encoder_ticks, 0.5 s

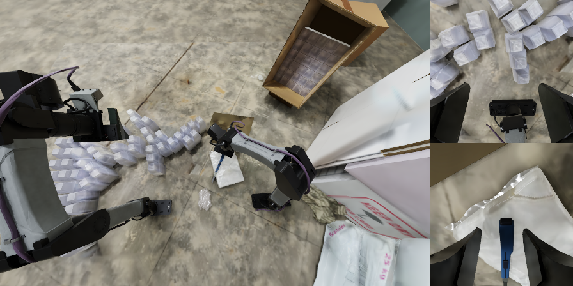R joints 42 109 74 -49 14 69, 270 -78 44, 24 -11 -96, -45 -89 -2, 52. L joints 11 85 110 -88 6 10, 272 351 319, 47 -2 -88, -1 -100 1, 87. Camera 64 2 742, 36 -4 -93, -6 -100 3
2530,3288,2895,1493,2207,2828,52,2176,3015,3299,1051,2116,2159,87

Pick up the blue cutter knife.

2530,3288,2897,1479,2203,2826,52,2176,3015,3299,1051,2116,2159,87
